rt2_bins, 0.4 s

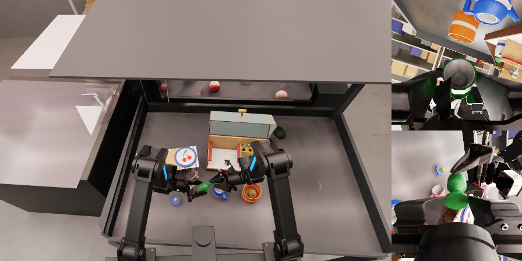R 319 -42 199, 5 87 -50, 23 47 85, 42. L 307 7 177, 0 -93 -37, 94 13 -31, 51. Camera -84 30 1219, 57 0 -82, -3 -100 -2

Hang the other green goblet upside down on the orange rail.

0 134 111 125 112 123 126 167 125 152 137 128 128 128 100
